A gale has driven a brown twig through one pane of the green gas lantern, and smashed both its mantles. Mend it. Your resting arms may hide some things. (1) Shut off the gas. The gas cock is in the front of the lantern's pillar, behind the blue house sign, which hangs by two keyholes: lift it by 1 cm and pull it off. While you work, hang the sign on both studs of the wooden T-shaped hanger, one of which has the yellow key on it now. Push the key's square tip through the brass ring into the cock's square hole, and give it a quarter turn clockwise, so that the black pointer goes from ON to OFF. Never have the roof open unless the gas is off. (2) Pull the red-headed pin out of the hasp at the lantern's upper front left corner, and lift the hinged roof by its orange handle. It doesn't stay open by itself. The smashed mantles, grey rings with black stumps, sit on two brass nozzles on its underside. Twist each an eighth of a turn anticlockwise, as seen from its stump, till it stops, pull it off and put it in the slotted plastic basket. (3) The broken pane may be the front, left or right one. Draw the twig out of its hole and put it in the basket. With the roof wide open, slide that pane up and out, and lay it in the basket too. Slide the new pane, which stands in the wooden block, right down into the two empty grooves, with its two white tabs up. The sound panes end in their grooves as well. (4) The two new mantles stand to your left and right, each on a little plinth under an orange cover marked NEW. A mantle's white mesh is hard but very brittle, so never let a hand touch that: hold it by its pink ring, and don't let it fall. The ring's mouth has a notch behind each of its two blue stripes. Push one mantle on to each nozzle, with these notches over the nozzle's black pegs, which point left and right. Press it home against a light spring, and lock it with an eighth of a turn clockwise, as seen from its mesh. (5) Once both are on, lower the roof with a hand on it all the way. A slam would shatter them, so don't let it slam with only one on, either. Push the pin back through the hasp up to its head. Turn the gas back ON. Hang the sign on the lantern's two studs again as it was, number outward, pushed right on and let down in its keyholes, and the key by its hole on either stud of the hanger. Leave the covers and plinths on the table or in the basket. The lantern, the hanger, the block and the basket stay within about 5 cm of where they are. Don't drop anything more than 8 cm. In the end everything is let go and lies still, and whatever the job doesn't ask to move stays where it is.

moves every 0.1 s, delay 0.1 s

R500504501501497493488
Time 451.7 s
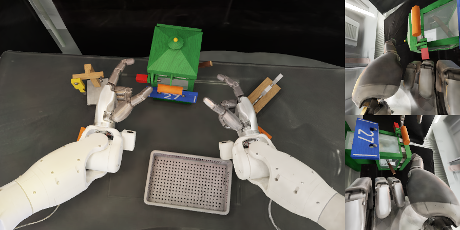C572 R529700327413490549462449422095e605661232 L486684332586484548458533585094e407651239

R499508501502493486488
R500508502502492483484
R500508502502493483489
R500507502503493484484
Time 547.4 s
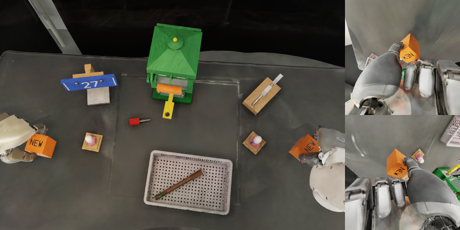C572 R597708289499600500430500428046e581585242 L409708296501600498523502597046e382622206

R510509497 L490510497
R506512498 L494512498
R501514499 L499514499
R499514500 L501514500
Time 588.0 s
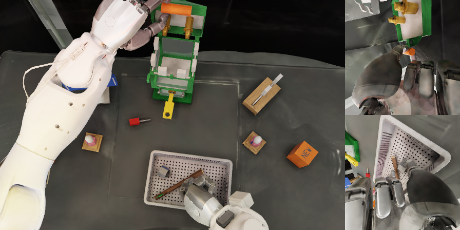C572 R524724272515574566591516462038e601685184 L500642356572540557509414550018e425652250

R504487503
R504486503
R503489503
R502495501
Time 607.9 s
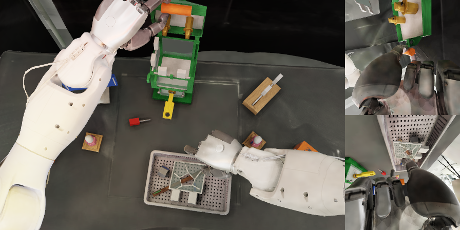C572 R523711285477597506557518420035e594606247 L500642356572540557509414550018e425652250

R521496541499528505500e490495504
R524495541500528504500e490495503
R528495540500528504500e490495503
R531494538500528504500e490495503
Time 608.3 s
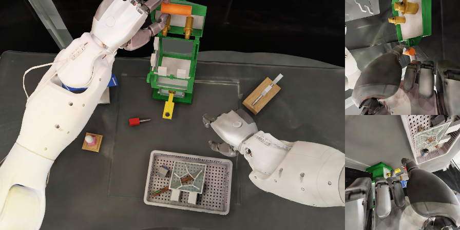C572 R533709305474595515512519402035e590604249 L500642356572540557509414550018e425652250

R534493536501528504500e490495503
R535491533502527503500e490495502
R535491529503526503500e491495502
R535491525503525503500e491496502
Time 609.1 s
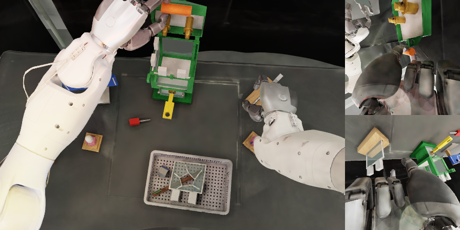C572 R562703327485591538440522423035e582600250 L500642356572540557509414550018e425652250

R522493508503514501500e495498501
R516494506502511501500e496498501
R512496504501508501500e497499500
R507497502501504500500e498499500
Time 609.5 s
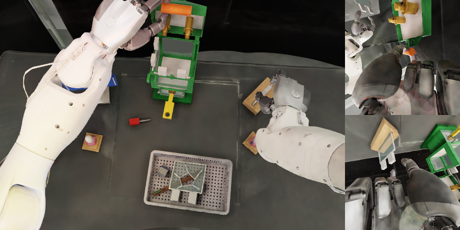C572 R570700330491590543425523437035e580599251 L500642356572540557509414550018e425652250

R502499501e499500500
hold
hold
hold
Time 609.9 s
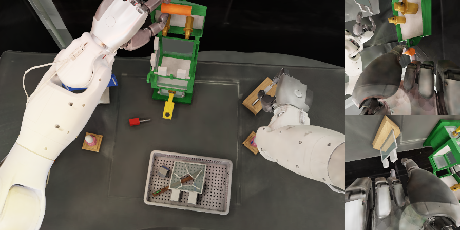C572 R571700331492589544424523439035e580599251 L500642356572540557509414550018e425652250

hold
R501504500500500501500
R502509500
R502512501
R501513503
R500509502e491506506
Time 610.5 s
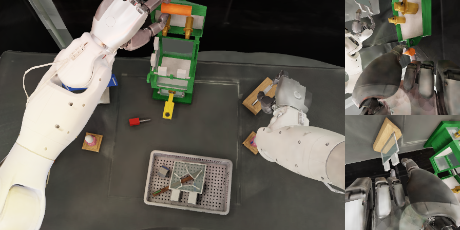C572 R572703331492589544424523439035e580602252 L500642356572540557509414550018e425652250

R500509502e489505505
R500510503
R501510502
R501505501501500501464
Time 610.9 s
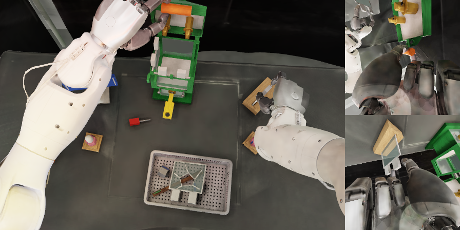C572 R572707332491589544424523439035e578605254 L500642356572540557509414550018e425652250

R500501501501500501464
R500500500500500500481
R500500500500500500481
R500500500500500500481
R500494500
R500488500
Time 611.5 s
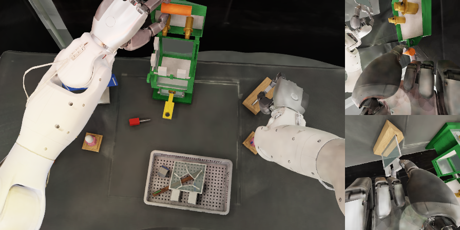C572 R572708332491589545424522439022e578606254 L500642356572540557509414550018e425652250

R501485500e493486497
R501491500e492490498
R499490501
R500488500
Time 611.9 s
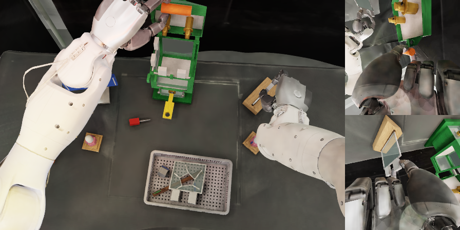C572 R572703332491589545424522439022e576601253 L500642356572540557509414550018e425652250

R500485501
R500490500
R500496500
hold
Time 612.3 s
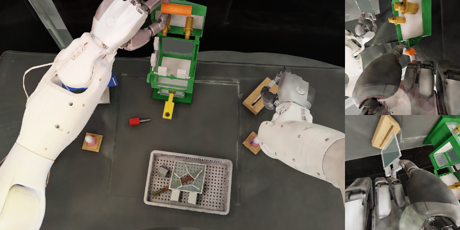C572 R572699332491589545424523439022e576598251 L500642356572540557509414550018e425652250

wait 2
R492494503500498500490e498496499
R470478510500491501490e492487496
R443458516500482502490e486476491
R423442516500476501490e481469485
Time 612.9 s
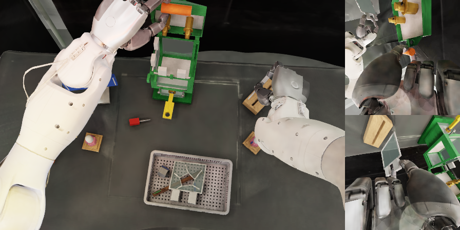C572 R563693335486589543430521432022e574594250 L500642356572540557509414550018e425652250

R415435508500473499490e478466481
R417435497500473498490e478466478
R428442489499476496490e480470477
R445456485499481495490e483477480
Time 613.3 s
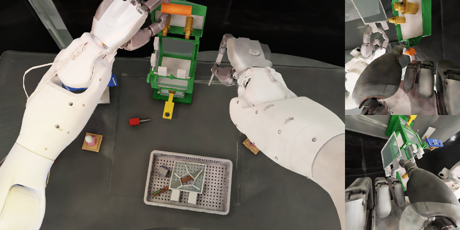C572 R530667337472590533460521411022e565581242 L500642356572540557509414550018e425652250

R467474489500488496490e489486487
R488490495500495498490e496495495
R498498499
hold
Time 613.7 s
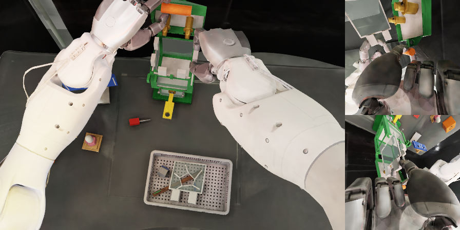C572 R518657333472592529475522406022e561576238 L500642356572540557509414550018e425652250

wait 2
R500502505
R501505510
R501505508e513510509
R501504508e516511509
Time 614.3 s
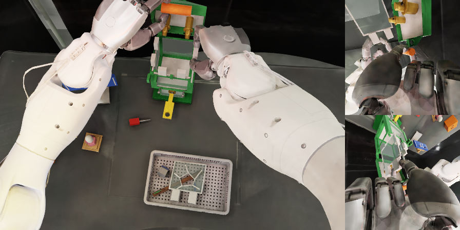C572 R518658335472592529475522406022e562577239 L500642356572540557509414550018e425652250

R502504509500500502490
R501505508
R501503505
R501502505
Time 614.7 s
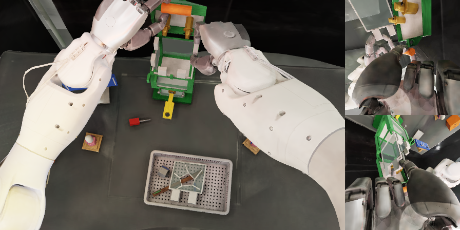C572 R519660339471591529475522406022e566581243 L500642356572540557509414550018e425652250

R501501507e508508506
R501502507e510509506
R502502506
R501501505
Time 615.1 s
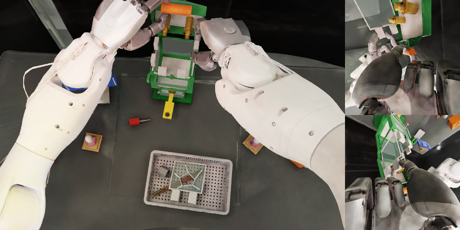C572 R519661342471591529475522406022e568584244 L500642356572540557509414550018e425652250

R500502502
R500504500
R500503500e507505503
R500503500e508506503
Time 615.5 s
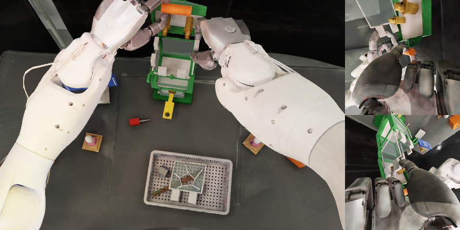C572 R519662342471591529475522406022e568585245 L500642356572540557509414550018e425652250

R500503500
R500503500
R500503500
R500504500
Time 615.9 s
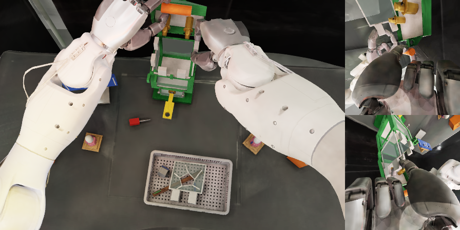C572 R519663342471591529475522406022e570586246 L500642356572540557509414550018e425652250

R500503500
R500503500
R500503501e506505503
R500504500e506506503
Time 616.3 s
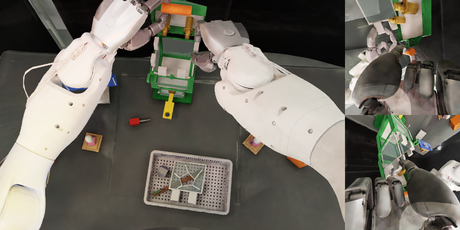C572 R519664342471591529475522406022e570587247 L500642356572540557509414550018e425652250

R500504500
R500503500
R500503500
hold
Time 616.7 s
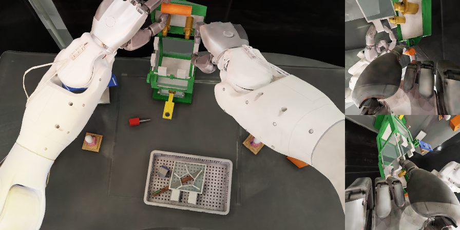C572 R519666342471591529475522406022e571589247 L500642356572540557509414550018e425652250

hold
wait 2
R500506501
R500512501
R500514500
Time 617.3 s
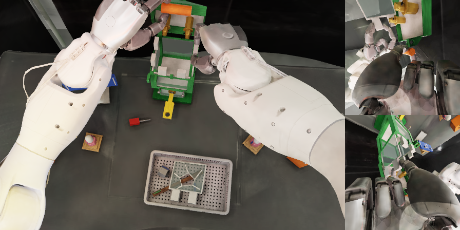C572 R519668342471591529475522406022e571590248 L500642356572540557509414550018e425652250

R500514500
R500514500
R500512500
R500512500
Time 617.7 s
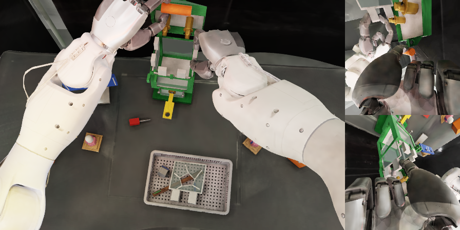C572 R519674342471591529475522406022e570593250 L500642356572540557509414550018e425652250

R500514500
R500515500e504511505
R500514500e505512505
R501513500
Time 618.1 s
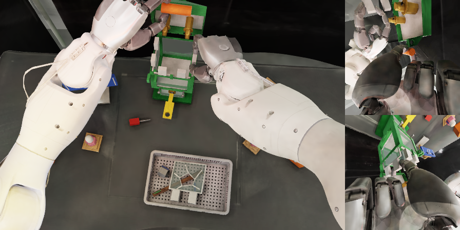C572 R519679342471591529475522406022e570596252 L500642356572540557509414550018e425652250

R501512500
R500507500
R500506501
R500507501
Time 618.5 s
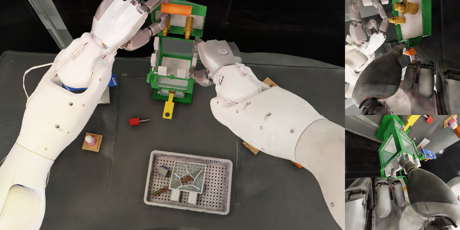C572 R519684342471591529475522406022e571599253 L500642356572540557509414550018e425652250

R500505500
R500502500500499500518
R500501500500499500518
R500501500500500500515
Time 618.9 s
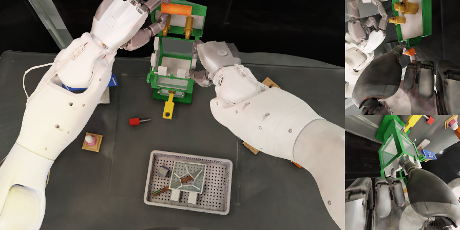C572 R519685343470591529476522406027e571600254 L500642356572540557509414550018e425652250

hold
hold
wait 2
R502494498
R504489496
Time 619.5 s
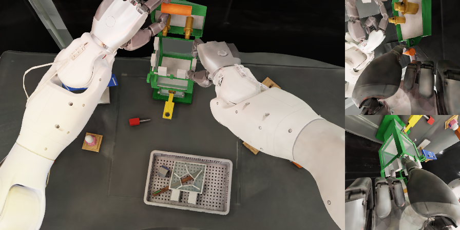C572 R519685342470591529476522406034e571600254 L500642356572540557509414550018e425652250

R505487497
R505488497
R505487496
R504488496
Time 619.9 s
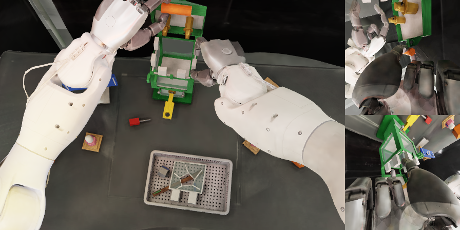C572 R521680341470591529476522406034e573596251 L500642356572540557509414550017e425652250

R502493498
R501498500
hold
hold
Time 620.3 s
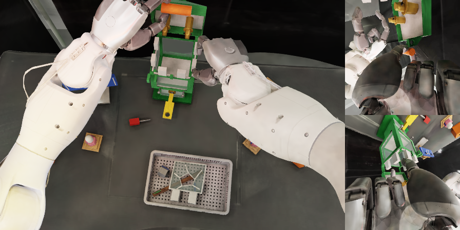C572 R522677340470591529475522406034e574594250 L500642356572540557509414550017e425652250

R501502498499501501500e500500500
R503509495497503502500e499500500
R507517490495506503500e497500501
R510524484493509504500e495499501
R515529480491513504500e493499501
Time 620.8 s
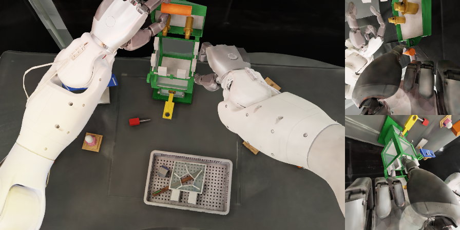C572 R524683337469592525468515406034e573594250 L500642356572540557509414550017e425652250

R522533477490516503500e491499501
R528535474490519503500e491498501
R534535470490521502500e490499501
R540534468491522500500e490498501
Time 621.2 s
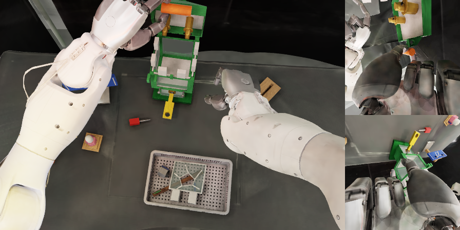C572 R532695327469593520448501415034e570594251 L500642356572540557509414550017e425652250

R544530467491523498500e490499501
R545526465492523497500e491499501
R545521466494522495500e492499500
R542516468495520495500e492499500
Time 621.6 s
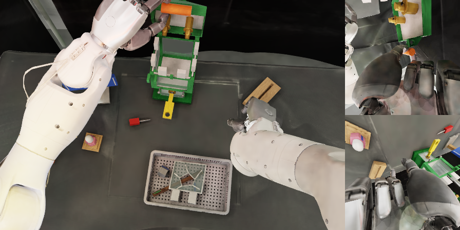C572 R553709311479596517419492442034e566593251 L500642356572540557509414550017e425652250

R535511472496517495500e493499500
R526506479497512496500e495499500
R516503488498507498500e498500500
R506501496e499500500
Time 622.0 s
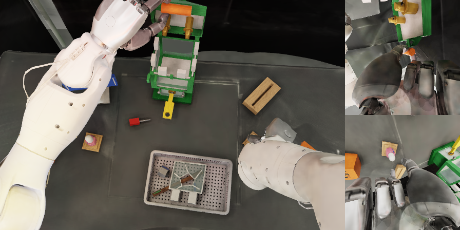C572 R566714300489598515408495462034e563593251 L500642356572540557509414550017e425652250

hold
hold
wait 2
R500506501501500499510
R500512500501501499510
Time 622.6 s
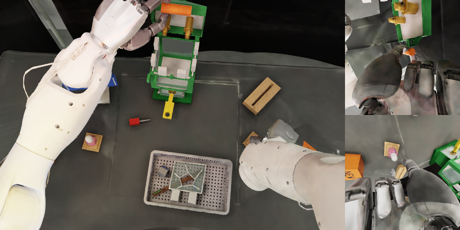C572 R567714300489598515407496463036e563593251 L500642356572540557509414550017e425652250

R499514499500501500505
R499513500
R499513500
R499514499
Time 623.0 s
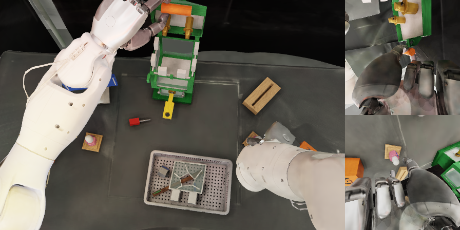C572 R567720300490598515407496464043e563598254 L500642356572540557509414550017e425652250

R500514499
R500514500
R500513500
R500512500
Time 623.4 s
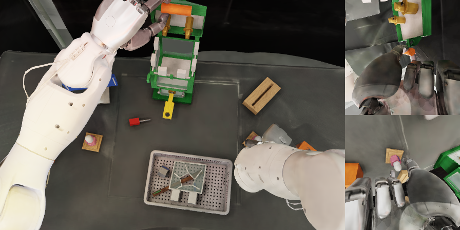C572 R567725300490598515407496464043e563603256 L500642356572540557509414550017e425652250

R499510500
R499509500
R500508500
R500505500
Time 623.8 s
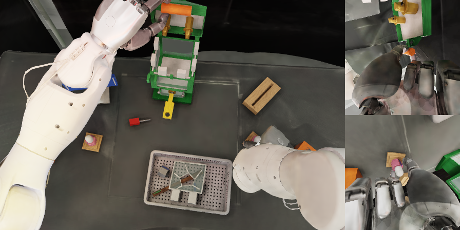C572 R567729300490598515407496464043e563607257 L500642356572540557509414550017e425652250

R500502500500500500467
R500501500500500500467
R500500500500500500487
R499500500500500500488
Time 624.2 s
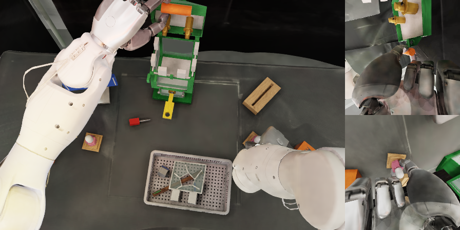C572 R567730300490598515407496464025e563608257 L500642356572540557509414550017e425652250

R499500500500500500488
R500494500
R500488500
R500489500
R500489500
R500487500
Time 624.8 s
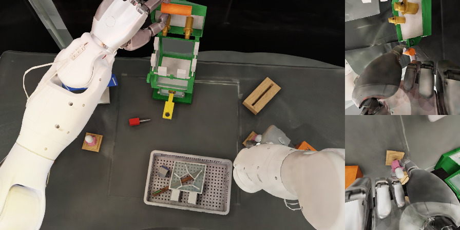C572 R567726299490598516407496464025e563604256 L500642356572540557509414550017e425652250

R500489500
R500495500
hold
hold
